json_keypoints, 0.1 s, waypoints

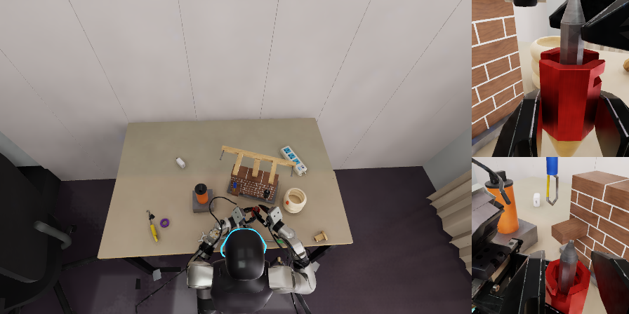R 284 -71 174, 68 72 -16, 72 -69 -5, 35. L 289 -67 124, 44 -90 -1, -90 -44 0, 34. Camera -128 33 1189, 56 0 -83, 4 -100 3
{"right": {"points": [203.0, -157.7, 192.4, 264.3, -52.4, 175.0, 303.9, -90.2, 172.2]}, "left": {"points": [236.1, 40.3, 124.8, 264.8, -79.3, 124.1, 313.3, -55.4, 124.0]}}

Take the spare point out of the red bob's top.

{"right": {"points": [202.9, -157.6, 191.8, 277.0, -64.5, 173.5, 291.4, -78.3, 172.5]}, "left": {"points": [235.8, 40.2, 124.5, 279.3, -72.1, 124.2, 297.3, -63.3, 124.2]}}
